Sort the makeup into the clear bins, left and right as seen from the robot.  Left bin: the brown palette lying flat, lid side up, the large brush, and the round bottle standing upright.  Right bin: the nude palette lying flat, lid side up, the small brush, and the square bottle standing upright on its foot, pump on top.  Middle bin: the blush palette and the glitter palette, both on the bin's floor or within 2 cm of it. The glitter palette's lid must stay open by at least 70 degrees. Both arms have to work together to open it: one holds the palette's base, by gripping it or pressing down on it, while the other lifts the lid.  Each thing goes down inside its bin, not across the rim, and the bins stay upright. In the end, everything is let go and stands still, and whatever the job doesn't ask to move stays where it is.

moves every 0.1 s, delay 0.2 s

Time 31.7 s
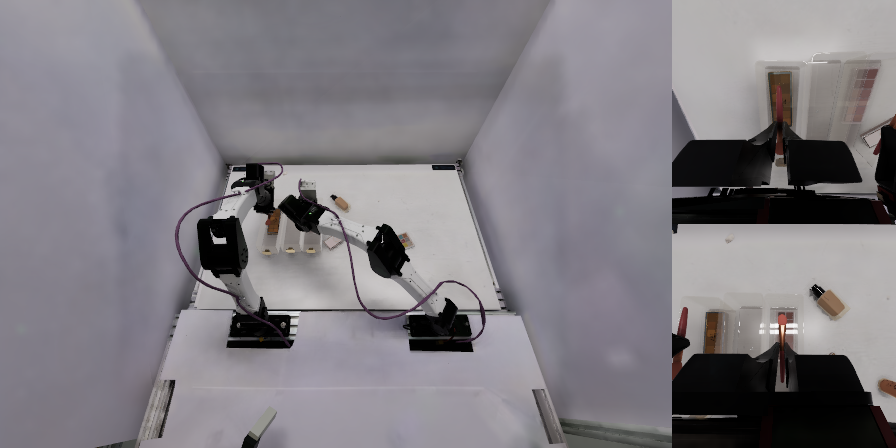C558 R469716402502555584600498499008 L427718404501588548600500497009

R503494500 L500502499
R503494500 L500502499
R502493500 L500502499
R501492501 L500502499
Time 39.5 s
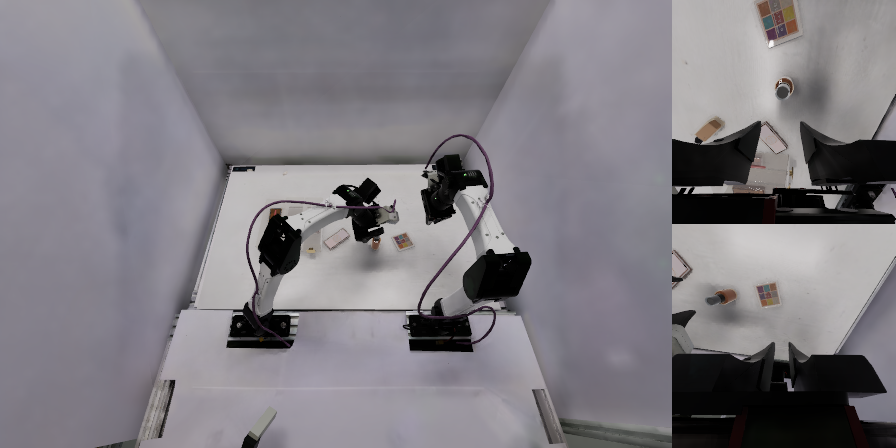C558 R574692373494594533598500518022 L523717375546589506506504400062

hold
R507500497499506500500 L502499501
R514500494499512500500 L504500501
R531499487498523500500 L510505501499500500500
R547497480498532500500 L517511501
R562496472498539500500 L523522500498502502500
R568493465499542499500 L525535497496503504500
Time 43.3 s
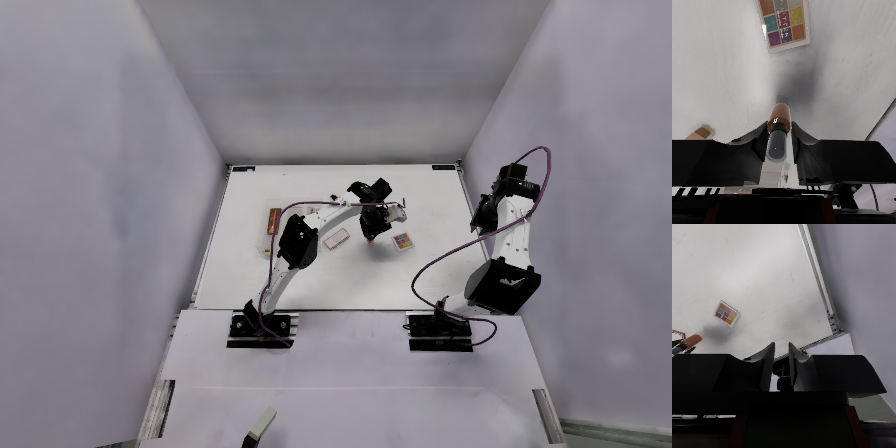C558 R609690360517594529587500451022 L526721380538593503518496402034

L410448534507464496490
L412455525507465497490
L415458521508466497490
L414462514509466497490
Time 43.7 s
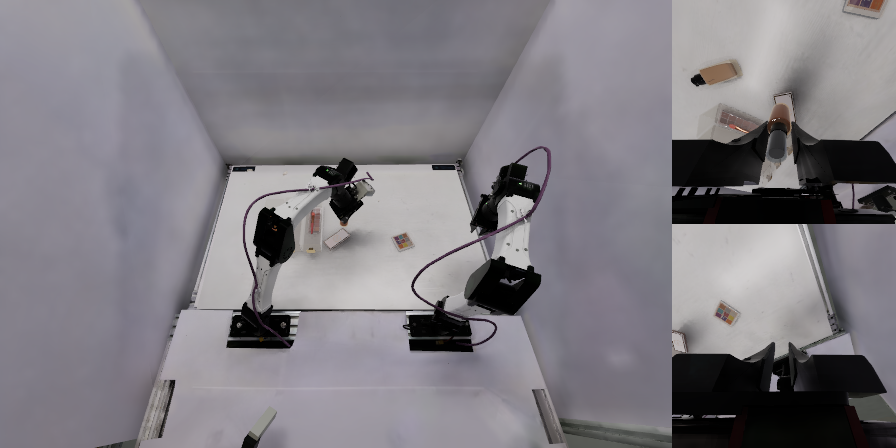C558 R609690360517594529587500451022 L502713391534593515547497412034

L412464509510465497490
L410467503510463498490
L410469500511463498490
L411475493511462498490
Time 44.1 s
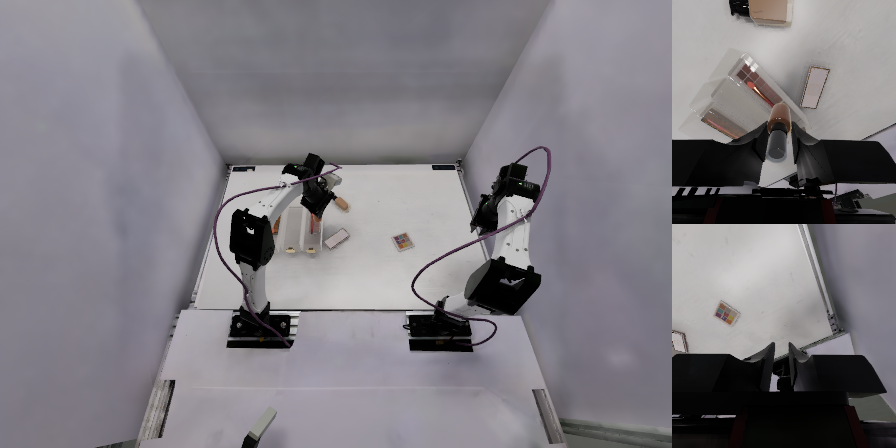C558 R609690360517594529587500451022 L477710395526593524574497433034

L411482486511461499490
L415488477510463500490
L420492472509465501490
L439492473507475501490
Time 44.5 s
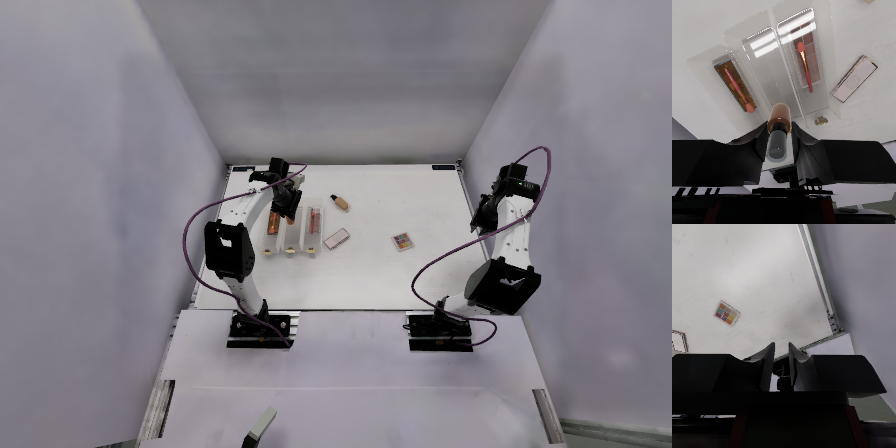C558 R609690360517594529587500451022 L450709392514593533593498464034

L456492476505483501490
L476489487506492501490
L488487494507496501490
L492485499507498501490
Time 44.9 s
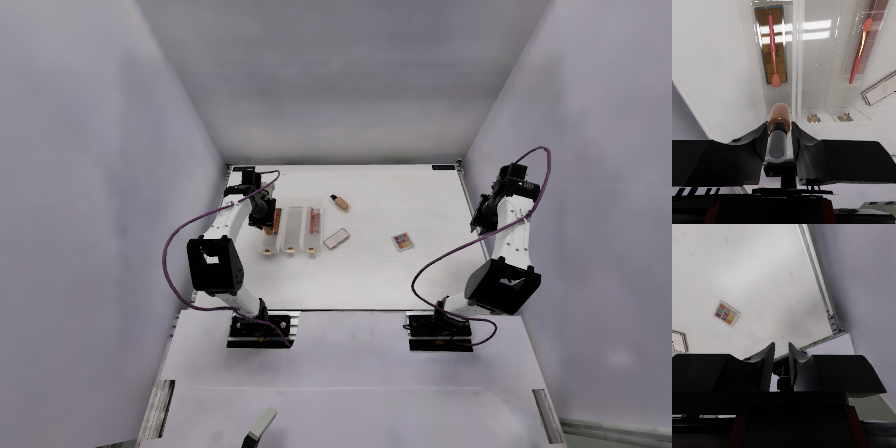C558 R609690360517594528587500451022 L428712382503594535600499494034

L493483501508498501490
L493483501508498501490
L494483501508498501490
L494484501507499501490
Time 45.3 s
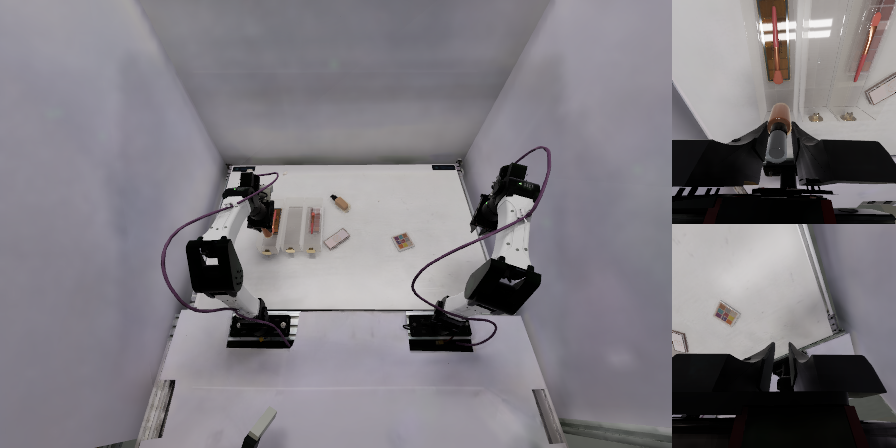C558 R610690361517594529587500451022 L428713381503594534600499495034

L495488501505499501490
L496495500
L498500500
L499502500
